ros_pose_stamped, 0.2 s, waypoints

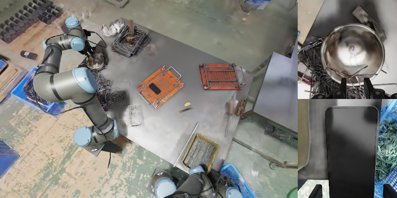R 142 -550 5, 0 0 -100, 5 -100 0, 88. L 503 637 166, 0 0 -100, 52 -85 0, 29. Camera 88 -125 1150, 32 18 -93, 50 -86 0
right_pose: {position: {x: 0.1415, y: -0.5497, z: 0.0051}, orientation: {x: 1.000, y: 0.025, z: 0.001, w: 0.000}}
right_gripper: {position: 0.0876}
left_pose: {position: {x: 0.5033, y: 0.6372, z: 0.1660}, orientation: {x: 0.962, y: 0.272, z: 0.000, w: 0.002}}
left_gripper: {position: 0.0290}

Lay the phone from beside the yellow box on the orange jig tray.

right_pose: {position: {x: 0.1407, y: -0.5484, z: 0.0020}, orientation: {x: 1.000, y: 0.025, z: 0.001, w: -0.001}}
left_pose: {position: {x: 0.5034, y: 0.6373, z: 0.1662}, orientation: {x: 0.962, y: 0.272, z: 0.000, w: 0.002}}
left_gripper: {position: 0.0291}
